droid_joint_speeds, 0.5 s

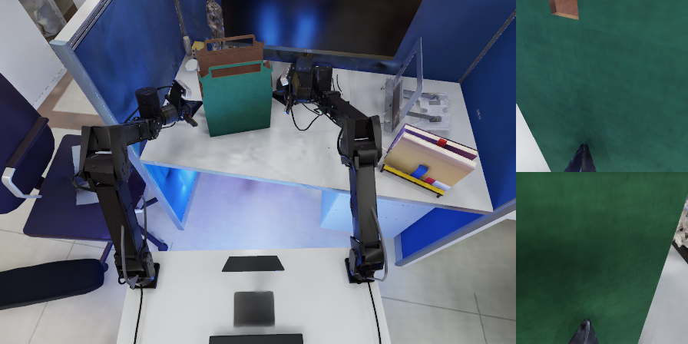R joints 6 141 114 -1 -60 -27, 582 -78 115, 31 92 -26, 95 -32 -1, 0. L joints 0 119 75 23 47 19, 536 170 123, 62 -74 -25, -77 -64 0, 0. Camera -164 0 858, 50 -2 -86, -3 -100 1

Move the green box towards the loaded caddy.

[-0.01, -0.04, -0.02, -0.01, 0.00, 0.01, 1.00, -0.01, -0.04, 0.00, -0.04, -0.01, -0.01, 1.00]
